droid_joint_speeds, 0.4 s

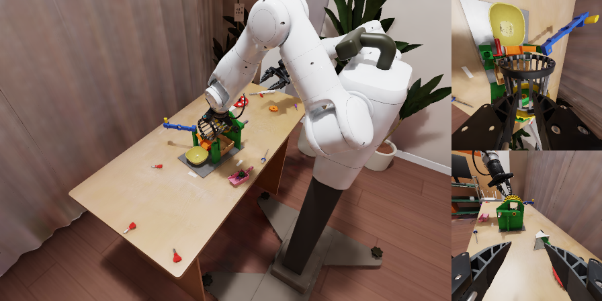R joints 2 -12 -35 -72 75 -27 60, 446 -327 189, 41 83 -39, 91 -41 9, 63. L joints -48 -97 83 -106 88 19 4, 476 34 195, 38 -39 -84, 88 -13 46, 24. Camera -54 745 856, 41 -59 -69, -82 -57 0

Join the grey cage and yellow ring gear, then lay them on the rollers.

[0.00, 0.00, 0.00, 0.00, 0.00, 0.00, 0.00, 0.30, 0.04, 0.00, 0.00, 0.01, 0.01, -0.01, -0.03, 1.00]
